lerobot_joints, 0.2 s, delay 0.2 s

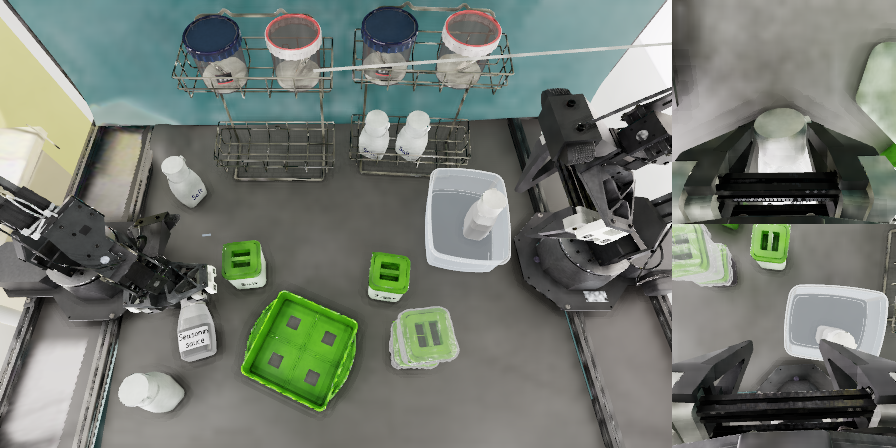R joints 12 -47 36 -5 77 12, -19 -260 269, 0 42 -91, 100 -1 -1, 62. L joints -24 -16 66 11 33 -133, -63 276 16, 4 -16 -99, 18 -97 16, 39. Camera -258 -1 701, 45 0 -89, -2 -100 -1
{"right_j1.pos": 11.8, "right_j2.pos": -46.6, "right_j3.pos": 35.8, "right_j4.pos": -5.2, "right_j5.pos": 76.8, "right_j6.pos": 12.1, "right_grip.pos": 99, "left_j1.pos": -24.1, "left_j2.pos": -15.7, "left_j3.pos": 66.3, "left_j4.pos": 10.8, "left_j5.pos": 33.2, "left_j6.pos": -133.2, "left_grip.pos": 63}

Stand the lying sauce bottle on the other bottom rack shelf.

{"right_j1.pos": 11.8, "right_j2.pos": -46.6, "right_j3.pos": 35.8, "right_j4.pos": -5.2, "right_j5.pos": 76.8, "right_j6.pos": 12.1, "right_grip.pos": 100, "left_j1.pos": -24.6, "left_j2.pos": -22.2, "left_j3.pos": 63.2, "left_j4.pos": 9.0, "left_j5.pos": 41.8, "left_j6.pos": -131.0, "left_grip.pos": 42}
